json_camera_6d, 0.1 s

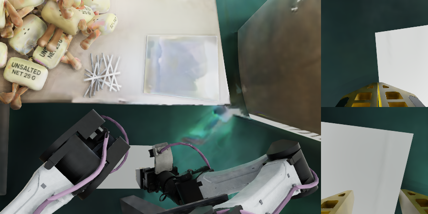R -34 185 1022, -49 -19 85, 87 -13 47, 48. L -196 165 998, 7 20 98, 100 4 -8, 0. Camera 710, 26 -16 -95
{"right": {"position": [-0.034, 0.185, 1.022], "rotation": [-0.023, -0.973, -0.231, 0.872, -0.133, 0.470], "gripper": 0.048}, "left": {"position": [-0.196, 0.165, 0.998], "rotation": [0.057, -0.979, 0.197, 0.996, 0.041, -0.082], "gripper": 0.000}}

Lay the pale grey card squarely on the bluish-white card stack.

{"right": {"position": [-0.047, 0.189, 1.013], "rotation": [0.035, -0.967, -0.251, 0.833, -0.111, 0.542], "gripper": 0.049}, "left": {"position": [-0.198, 0.168, 1.001], "rotation": [0.073, -0.980, 0.187, 0.995, 0.058, -0.086], "gripper": 0.000}}
